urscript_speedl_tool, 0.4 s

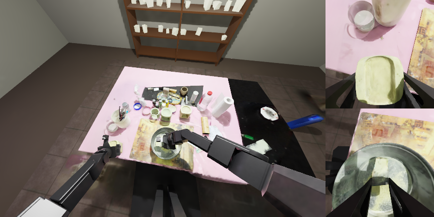R 7 717 123, -51 86 -6, -5 4 100, 38. L -332 703 98, -5 88 47, 99 0 11, 81. Base. Camera 776, 0 87 50, 100 0 0

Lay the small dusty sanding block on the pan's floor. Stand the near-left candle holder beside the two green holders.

speedl(in_tool([-0.027, 0.006, 0.048, 0.00, 0.00, 0.00]), a=5) # right
rq_move(255) # right
speedl(in_tool([0.000, 0.000, 0.000, 0.00, 0.00, 0.00]), a=5) # left
rq_move(155) # left
set_base([0.000, 0.000, 0.000])
